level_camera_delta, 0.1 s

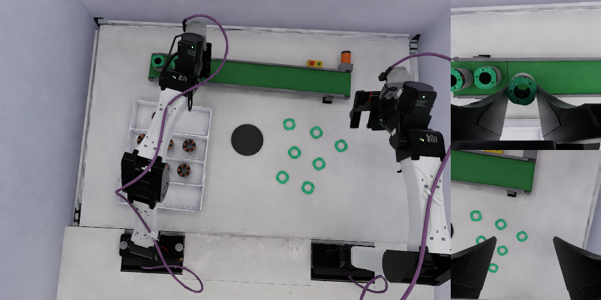R 397 855 239, -1 78 63, 100 -2 4, 93. L -88 942 421, 8 70 70, 99 -1 -11, 43. Camera 1064, 0 99 15, 100 0 0

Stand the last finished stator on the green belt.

R500500500 L496517511494500501457
